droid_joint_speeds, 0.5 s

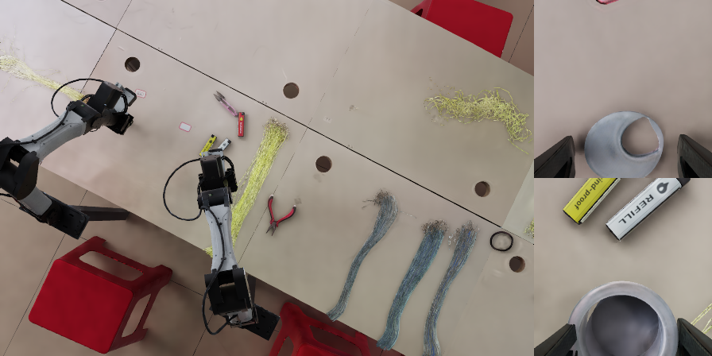R joints 38 110 78 -39 0 0, 340 -73 69, 27 21 -94, 62 -79 0, 59. L joints -6 106 63 -33 0 0, 368 299 17, 23 -2 -97, -11 -99 0, 65. Camera 290 -242 1523, 8 2 -100, 46 -89 2

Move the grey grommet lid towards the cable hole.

[-0.28, 0.01, 0.10, -0.15, -0.01, -0.02, 0.81, 0.00, 0.03, -0.03, 0.03, 0.01, 0.00, 0.35]
